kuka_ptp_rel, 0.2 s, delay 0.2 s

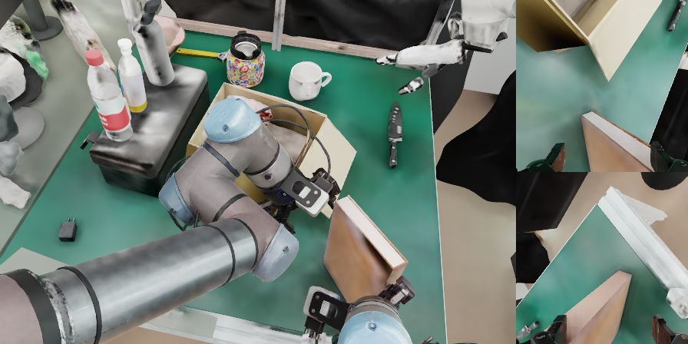R joints 93 -132 153 -140 -108 -38, 289 -239 171, 48 -28 -83, -47 72 -51, 88. L joints 43 -70 103 -147 -112 116, 471 -160 169, -4 -53 -85, 22 -83 51, 87. Camera 20 -13 888, 62 -5 -78, -3 -100 3

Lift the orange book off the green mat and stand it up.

R: PTP_REL {A1 -1.02, A2 -2.86, A3 0.08, A4 2.49, A5 0.52, A6 -0.95}
L: PTP_REL {A1 0.84, A2 -0.03, A3 -0.89, A4 1.40, A5 -0.64, A6 0.94}
